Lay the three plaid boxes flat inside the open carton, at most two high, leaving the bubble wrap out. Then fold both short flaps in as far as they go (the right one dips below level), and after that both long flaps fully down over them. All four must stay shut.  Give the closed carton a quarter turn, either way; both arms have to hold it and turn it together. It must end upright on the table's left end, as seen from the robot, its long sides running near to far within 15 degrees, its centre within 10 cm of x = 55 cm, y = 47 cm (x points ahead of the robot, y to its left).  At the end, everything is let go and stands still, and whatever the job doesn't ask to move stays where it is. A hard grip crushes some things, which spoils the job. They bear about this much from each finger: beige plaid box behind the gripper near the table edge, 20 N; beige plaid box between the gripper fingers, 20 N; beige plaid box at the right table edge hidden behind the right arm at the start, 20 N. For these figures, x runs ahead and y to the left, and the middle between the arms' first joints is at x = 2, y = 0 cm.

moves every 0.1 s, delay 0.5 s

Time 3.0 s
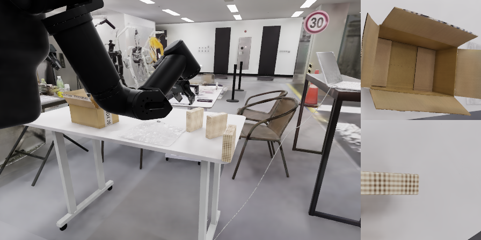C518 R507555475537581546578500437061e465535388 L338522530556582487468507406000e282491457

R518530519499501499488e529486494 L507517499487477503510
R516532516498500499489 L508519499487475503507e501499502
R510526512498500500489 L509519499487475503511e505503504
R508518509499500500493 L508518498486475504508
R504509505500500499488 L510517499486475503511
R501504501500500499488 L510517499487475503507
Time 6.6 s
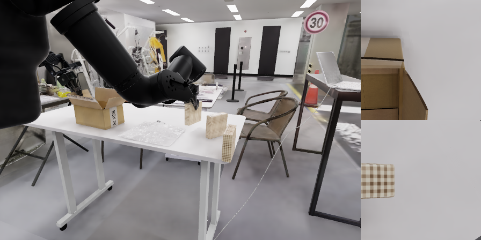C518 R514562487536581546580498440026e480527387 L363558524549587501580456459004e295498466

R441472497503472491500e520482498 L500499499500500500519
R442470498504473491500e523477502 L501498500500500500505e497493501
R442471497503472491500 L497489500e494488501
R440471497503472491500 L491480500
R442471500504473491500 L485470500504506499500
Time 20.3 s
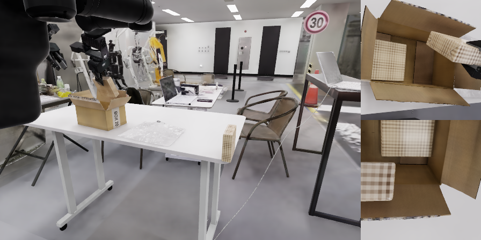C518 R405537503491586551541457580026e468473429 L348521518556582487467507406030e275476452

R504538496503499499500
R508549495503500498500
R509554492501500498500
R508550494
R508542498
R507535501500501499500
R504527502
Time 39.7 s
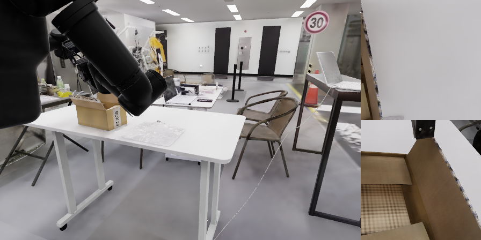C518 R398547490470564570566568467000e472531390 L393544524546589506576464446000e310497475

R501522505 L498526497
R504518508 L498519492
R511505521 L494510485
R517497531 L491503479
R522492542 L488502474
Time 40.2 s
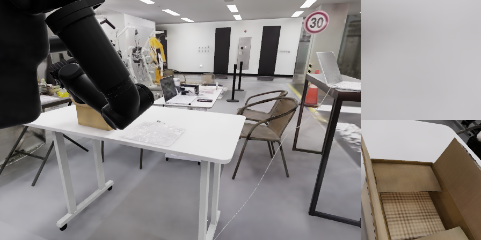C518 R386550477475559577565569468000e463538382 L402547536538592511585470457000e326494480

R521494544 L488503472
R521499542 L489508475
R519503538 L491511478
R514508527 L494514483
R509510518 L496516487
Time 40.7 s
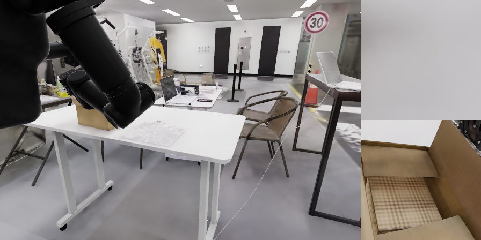C518 R389557483475561575565568467000e464537383 L399555530538592511585470457000e320500477

R504511509 L498516493
R502510505 L499514498
R500505503 L500507500
R500502501 L500503500
R499493499 L500494500
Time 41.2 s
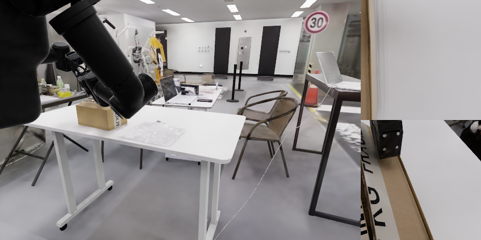C518 R398561501475560576565569467000e465533392 L394561518538592511585470457000e308504471

R499485499 L500486500
R494482494 L507484506500500502514
R490481490 L514485512501501503509
R479489477e499504494 L526492520501502505522
R470496466e494508489 L532498527501502507516
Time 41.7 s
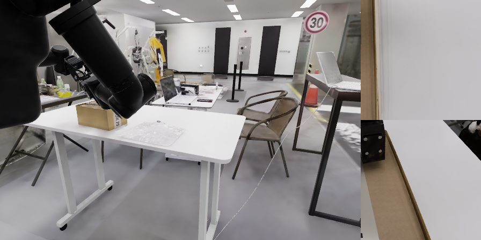C518 R399564503475559577565569468000e464533392 L393564517539592510585469457000e308506470

R469500466 L531500526501502507523
R474500472 L526501523501501506515
R483509483 L517510516501500503512
R489519491 L510519509501500501506
R497526497 L502524503
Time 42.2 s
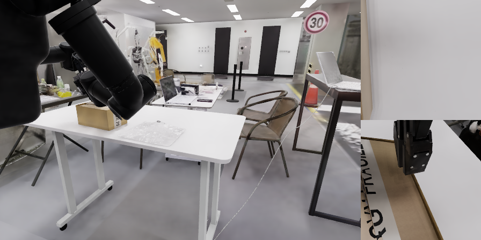C518 R393559496477560577565568467000e464534391 L400561522532594510586476455018e318503474

R499526501 L501523500
R502516507 L497516494
R504506511 L495507489
R505497514 L495501487
R506494515 L496499488
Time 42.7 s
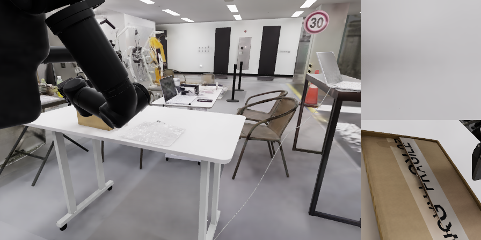C518 R385565485475560576565569468000e460538385 L409566530525596511587483453039e336500479

R503494511 L499498493
R502494507 L501499497
R504493506 L501500497
R504493506 L501500498
R503493506 L502500497
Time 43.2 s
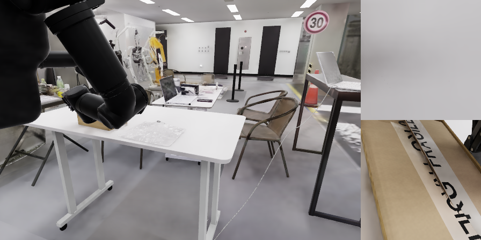C518 R386574488475560576565568467000e459538385 L407573526524596511587484453040e333504477

R503493506 L501500497
R503493506 L501500498
R503493506 L502500498
R504493506 L501500498
R504493506 L501500498
R503493506 L501500498
R503493506 L501500498
R503494506 L501500498
R504494505 L501500498
R504494505 L501500498
R503494506 L501500498
R504494506502499499500 L499500500499498500500
R504494506502497498500 L496500502499496500500
R506495507503493496500 L490500505499490500500
R506495508503490495500 L485501508499486500500
R508495510504486493500 L480501510499482499500
R509495512505482491500 L476501512499478499500
R512496514506481489500 L474502511499476499500
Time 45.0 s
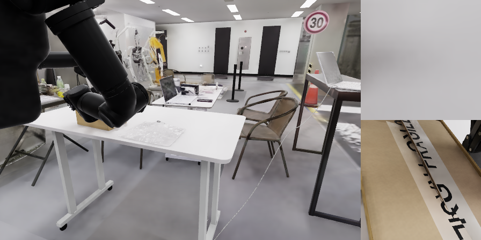C518 R386574489474561575567568469000e460537387 L406572526524596512588484455040e330505476

R512496516507481487500 L475501509499476499500
R511497517507479484500 L476501506499477499500
R511497518506478482500 L476501505499477499500
R512496521507477481500 L477501503499477499500
R510496522507476481500 L477501502499477499500
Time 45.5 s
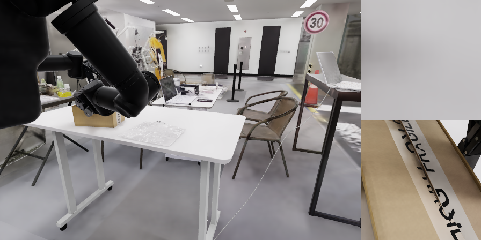C518 R388574491462561569580560491000e469531393 L395572533519596519598484487040e322509473

R509495523509476482500 L479501500499477499500
R507495524511477483500 L479501499500477499500
R504496525512477484500 L481501497500478499500
R501496525512476485500 L481502496499478499500
R500496526514476486500 L483502495499477499500
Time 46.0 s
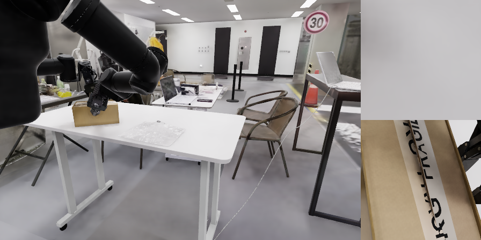C518 R392575498454567558589533532000e475516407 L380572539508596526594484531040e314514467

R499496526515476488500 L484501494499477499500e498502498
R497497522513479491500 L489501494500481498500e498498501
R495498518511483493500e484502506 L492501495500485499500
R494499512508488496500e488506503 L497500495499490499500
R493499507505493499500 L500500496499494499500
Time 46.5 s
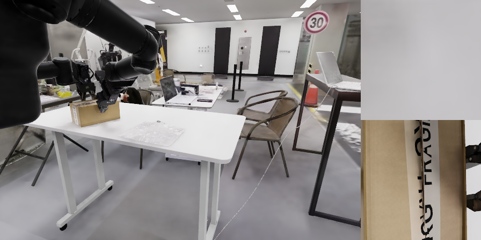C518 R396574510451571550570498571000e471502420 L366572540496596527571483569040e310518463

R499499499502496500500 L496498500e495491505
R505500492 L492496504e490486506
R515496482 L492487506
R524493475 L494478506
R531488465499500500514 L501470502
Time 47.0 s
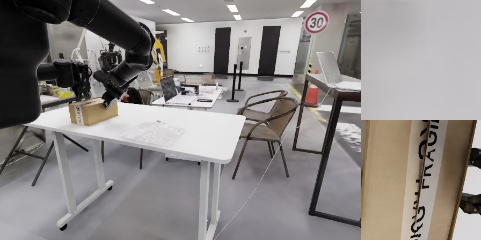C518 R398574520446569549544473586000e466500424 L359572538489596525547483587040e310518462

R535484457499500500509e551493464 L504465501e490473513
R539483454499499500540e551493458 L516472495503500498500
R537481454500499501539 L524481491504500497500
R537483456500500500540 L541493481503501495506
R535484459499500500540 L551497477503501494506
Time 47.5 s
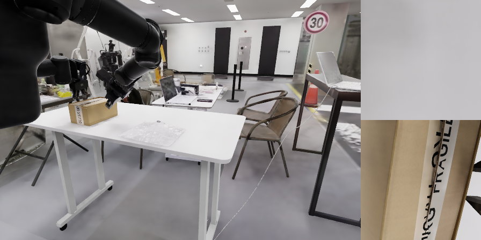C518 R405570513445568549542472586001e476498418 L356567539489597523546484587040e307514464

R525489469499500500540 L559501472504502494508
R517493478499500500540 L560500472505502493505
R506498487499499500529 L557500472504502493507
R501501494500499500516e502503494 L552500475503501494505e532505506
R497501496500499500506e500505497 L539500482503501496505
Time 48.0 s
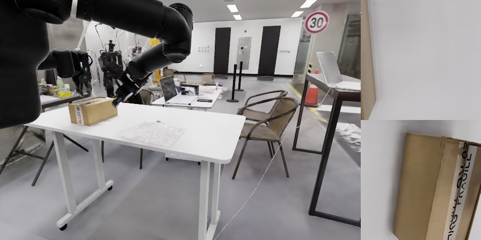C518 R425561492445568549542472586055e498492399 L369559533494596527545478587043e308508468

R498502496 L528498488503501497500
R498502497 L514498496
R498503497 L505498500e502495504
R499502497 L499497503e499493504
R499502498 L500497502
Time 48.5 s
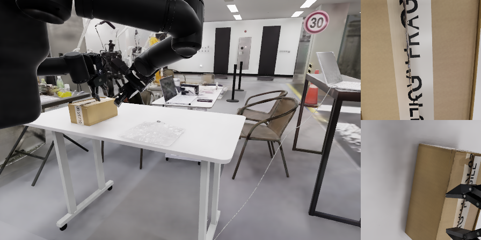C518 R431558485445568549542472586106e504489390 L397560519505594533544469584053e323513470

L500497502
L500498502
L500498501
hold
hold
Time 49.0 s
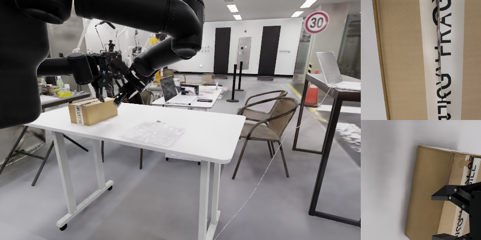C518 R431558485445568548542472587106e504489390 L402560516507594534544467583055e327513471

hold
hold
L500509501
L500518502
L500534501
L500543502e504511493
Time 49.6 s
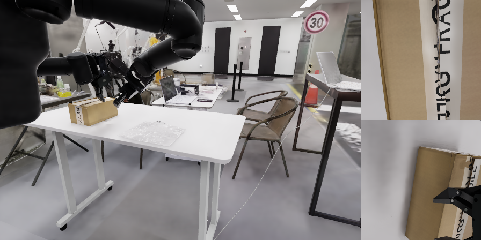C518 R431558484445568548542472587106e504489390 L402560517507594535544466583055e327513471

L498542501e504509494
L497533502499499501500
L492522503
L486512505
L478505511
L473502514
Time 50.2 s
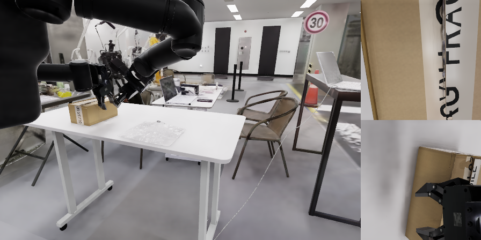C518 R431558484445568548541472587106e504490390 L402573518508593535543465583055e327516469

L466501518
L462501521
L460501522500498500500
L460500522
L459501522
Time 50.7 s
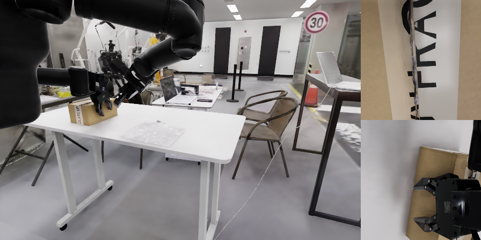C518 R431558484445568548542472587106e504490390 L396581522507594534543466584055e323518467

L459501523
L460501522e481496493
L460501522e483497493
L467502517
L474501513
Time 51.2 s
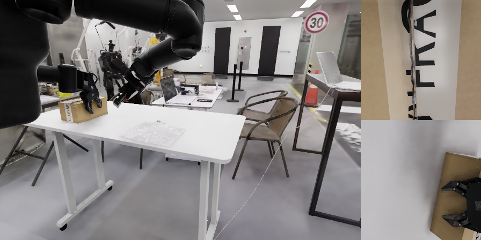C518 R431558484445568548542472587106e504490390 L377581533507594534542466584055e310514466

L488501506
L494501502
hold
hold
L508497496
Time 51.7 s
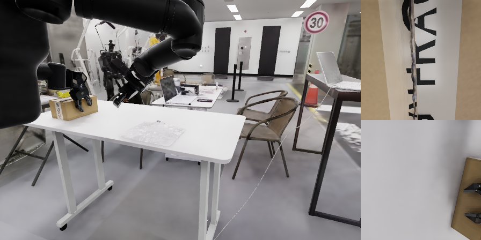C518 R431558484445568548542472587106e504490390 L359581543507594535542466584055e302510464

L516493492
L518481489500500500510
L513471488500500500510
L508457489501500500524
L505448488501500500519
L504455491501501499520
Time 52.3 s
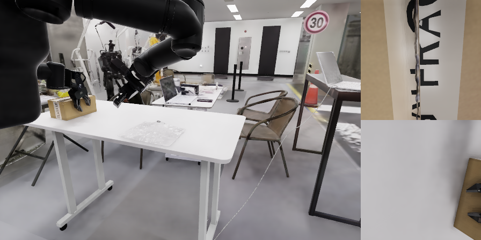C518 R431558484445568548542472587106e504490390 L359580543506594534541466585055e301509464

L504468494501501499511
L502485496501500500507
L501494500
hold
hold
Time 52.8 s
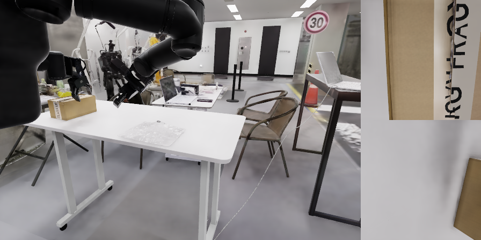C518 R431558484445568548542472587106e504490390 L363562536506594534541467585081e299505465

hold
hold
hold
hold
hold
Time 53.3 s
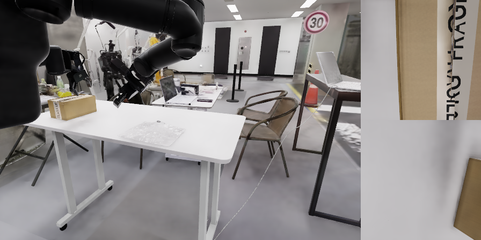C518 R431558484445568548542472587106e504490390 L364556535507594535541466584090e297503465

hold
hold
hold
hold
hold
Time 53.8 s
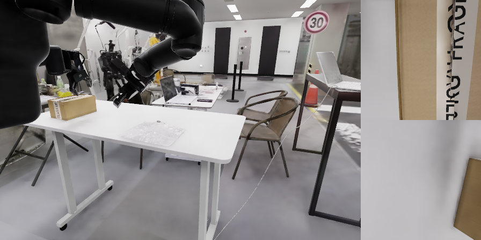C518 R431558484445568548542472587106e504490390 L364556535506594535541466584090e297503465

hold
hold
hold
hold
hold
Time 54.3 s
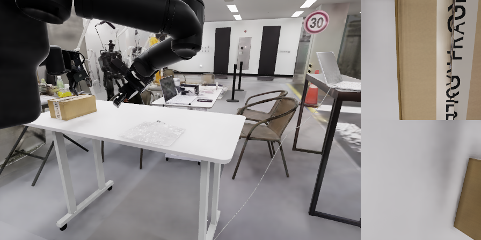C518 R431558484445568548542472587106e504490390 L364556535506594535541466584090e297503465

done
